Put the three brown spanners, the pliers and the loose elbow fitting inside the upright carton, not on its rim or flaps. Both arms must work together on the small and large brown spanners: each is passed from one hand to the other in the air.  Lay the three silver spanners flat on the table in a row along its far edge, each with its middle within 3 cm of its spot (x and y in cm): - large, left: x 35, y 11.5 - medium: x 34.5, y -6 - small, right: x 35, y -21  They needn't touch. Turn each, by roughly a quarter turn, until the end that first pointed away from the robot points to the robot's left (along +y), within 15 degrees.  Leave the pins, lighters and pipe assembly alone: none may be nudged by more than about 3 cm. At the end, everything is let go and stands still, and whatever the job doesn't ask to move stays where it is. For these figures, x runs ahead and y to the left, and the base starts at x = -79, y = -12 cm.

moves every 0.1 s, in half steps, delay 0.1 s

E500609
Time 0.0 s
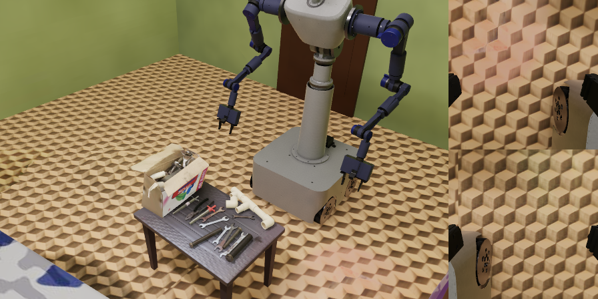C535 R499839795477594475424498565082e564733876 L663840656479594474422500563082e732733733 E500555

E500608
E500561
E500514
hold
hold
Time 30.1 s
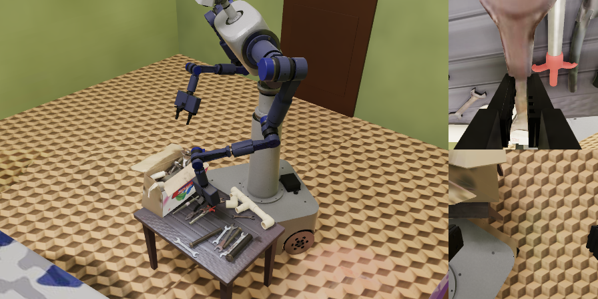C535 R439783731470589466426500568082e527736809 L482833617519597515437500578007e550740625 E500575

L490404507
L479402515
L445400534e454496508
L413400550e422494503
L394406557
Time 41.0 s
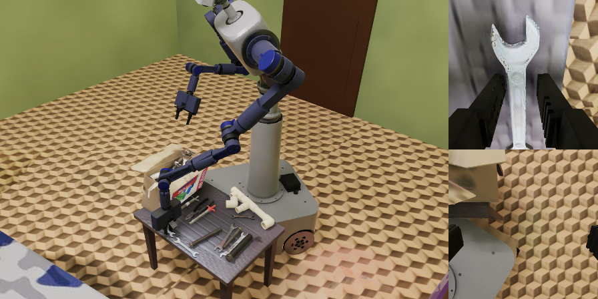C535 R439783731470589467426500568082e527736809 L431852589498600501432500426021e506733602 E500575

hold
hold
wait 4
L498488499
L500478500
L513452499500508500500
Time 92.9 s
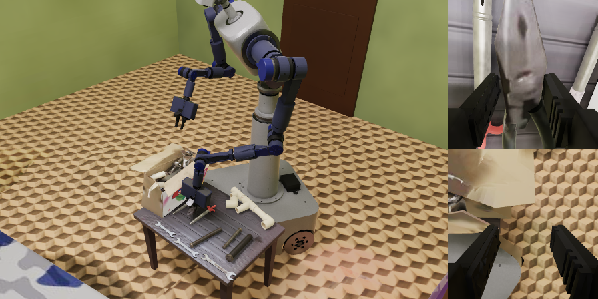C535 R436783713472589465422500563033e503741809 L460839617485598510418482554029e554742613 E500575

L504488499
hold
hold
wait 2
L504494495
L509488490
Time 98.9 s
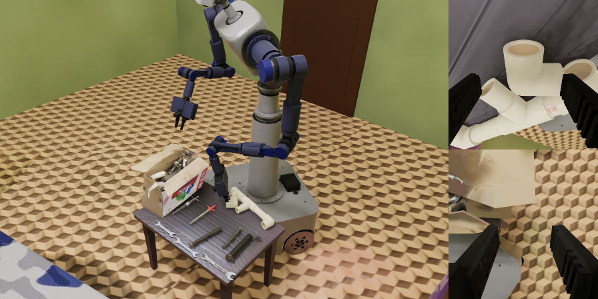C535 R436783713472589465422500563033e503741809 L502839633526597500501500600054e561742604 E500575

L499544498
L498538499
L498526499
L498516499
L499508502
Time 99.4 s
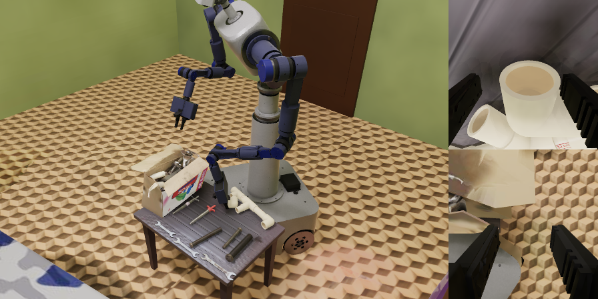C535 R436783713472589465422500563033e503741809 L502848633526597500500500600054e558742605 E500575

hold
L500500500500500500460
L500500500500500500460
L500500500500500500460
L500500500500500500464
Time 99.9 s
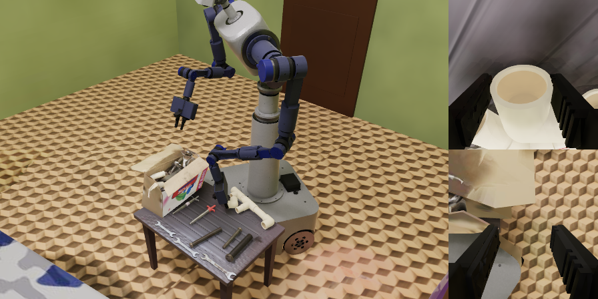C535 R436783713472589465422500563033e503741809 L502849633526597500500500600037e558742605 E500575

L500500500500500500464
L500500500500500500464
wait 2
L501500498
hold
L501500498
L499498496
L499492498
L500486500
L500484500
L500484500
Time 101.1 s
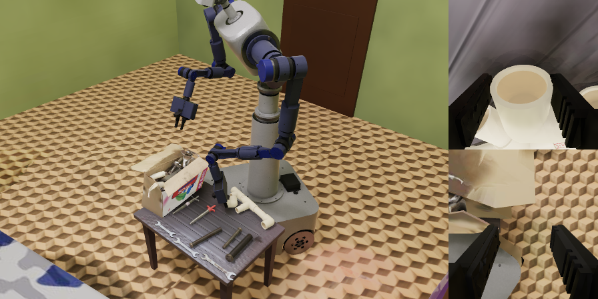C535 R436783713472589465422500563033e503741809 L501846633525597500500500600037e558742604 E500575

L501478498
L500472500
L502462501
L502452501
L500468500
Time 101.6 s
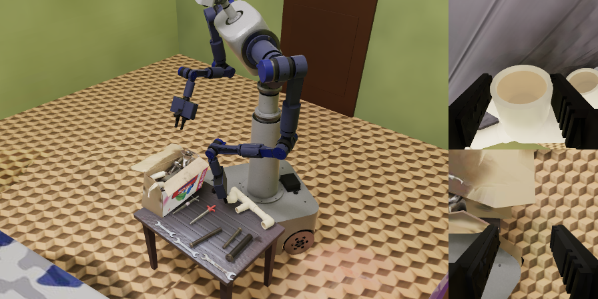C535 R436783713472589465422500563033e503741809 L501837633525597500500500600037e560742604 E500575

L501488498
hold
hold
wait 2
L500486500
L500474500
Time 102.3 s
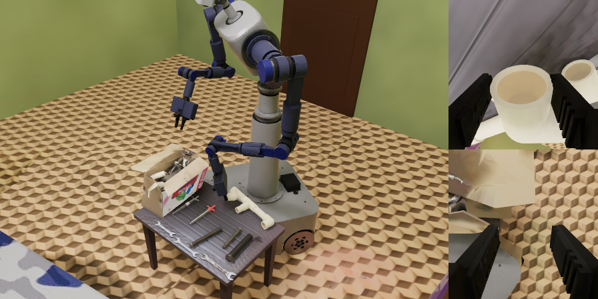C535 R436783713472589465422500563033e503741809 L501835633525597500500500600037e561742604 E500575

L487442503500496500490
L476414504499492502490
L437404509499480504490
L401402514497468503490
L377398517498464508490
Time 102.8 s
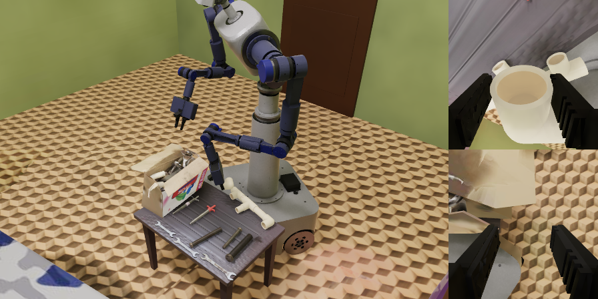C535 R436783713472589465422500563033e503741809 L490813634525597502485501599037e555741609 E500575

L373398516498464508490
L371400516498464506490
L370402519500464508490
L372430518498464508490
L373454516498464506490
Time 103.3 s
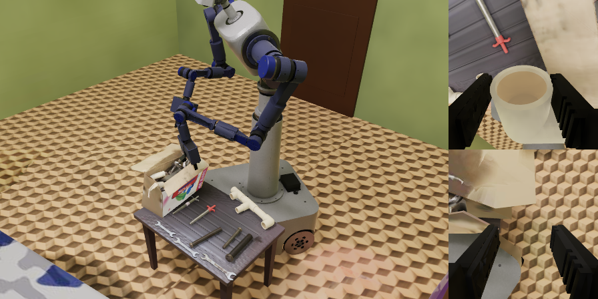C535 R436783713472589465422500563033e503741809 L456788638517598508450502587037e528738618 E500575

L379492516498466506490
L385524515498468508490
L421558509498476506490
L451584505499486502490
L477588502500494500490
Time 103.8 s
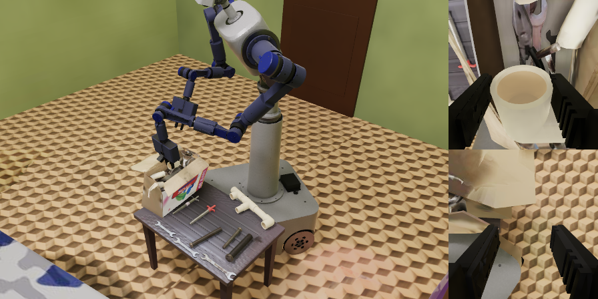C535 R436783713472589465422500563033e503741809 L431798641510599509430500571037e510732621 E500575

L494582500
L498560499
L500538500e496500484
L500520500e496502484
L499508498
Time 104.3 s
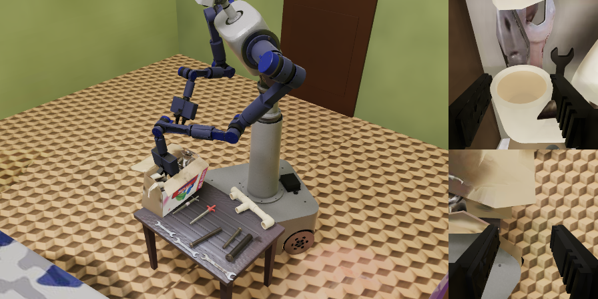C535 R436783713472589465422500563033e503741809 L430813642510599510430500571037e508731619 E500575

L498502499500500500514
L499500502500500500510
L500500500500500500507
hold
hold
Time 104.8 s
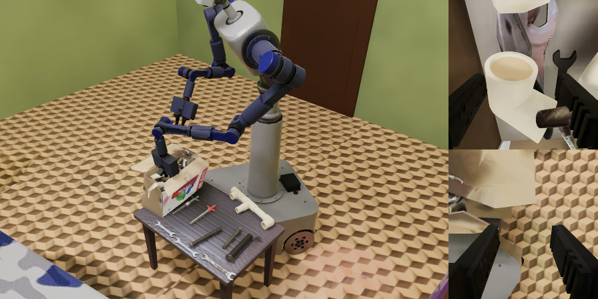C535 R436783713472589465422500563033e503741809 L430813642510599510430500571047e508731618 E500575

hold
hold
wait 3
L501486502
L501474502498500501500
L514442516485500515500
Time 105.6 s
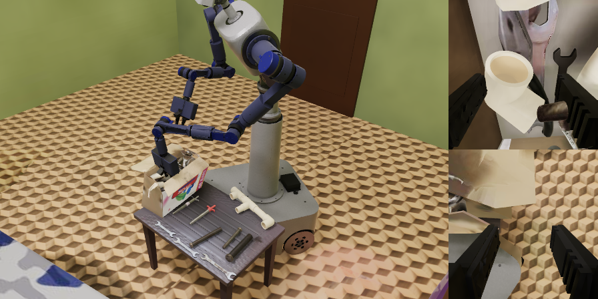C535 R436783713472589465422500563033e503741809 L430810641509599509429500571047e512732620 E500575

L527412530476502525500
L545406548470504533500
L553404556462504539500
L547420546469504529500e564508518
L532434534479504521500e530504504
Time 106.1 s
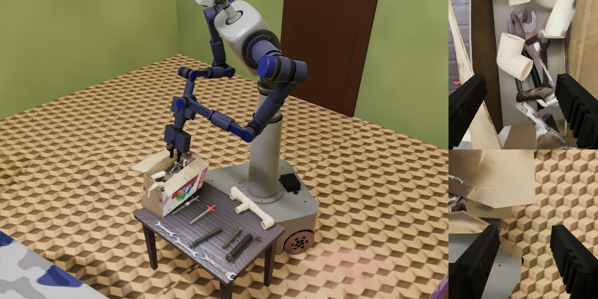C535 R436783713472589465422500563033e503741809 L440785653480596481431500573047e528735628 E500575

L513462512489502511500
L505488505
L500496500
hold
hold
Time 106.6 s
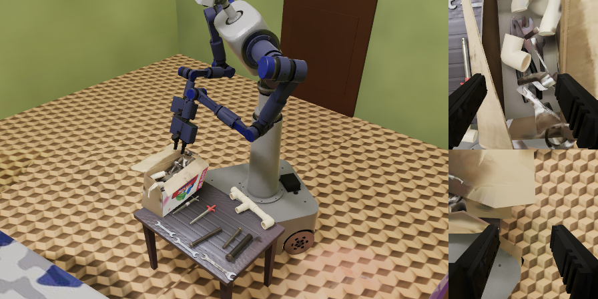C535 R436783713472589465422500563033e503741809 L442780655475594476432500573047e531736628 E500575

hold
hold
hold
hold
hold
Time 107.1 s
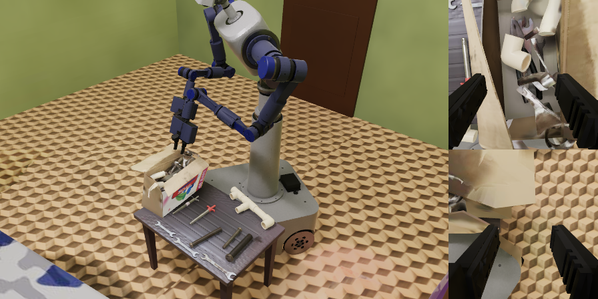C535 R436783713472589465422500563033e503741809 L442780655475594476432500573047e531736628 E500575

hold
hold
hold
hold
hold
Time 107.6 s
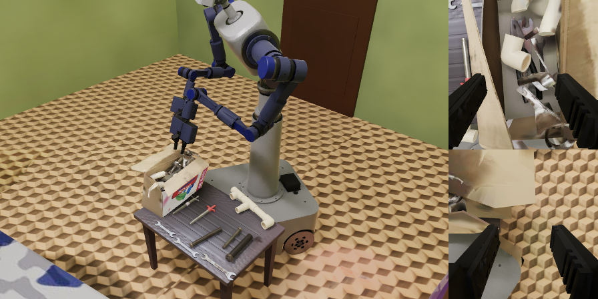C535 R436783713472589465422500563033e503741809 L442780655475594476432500573047e531736628 E500575

done
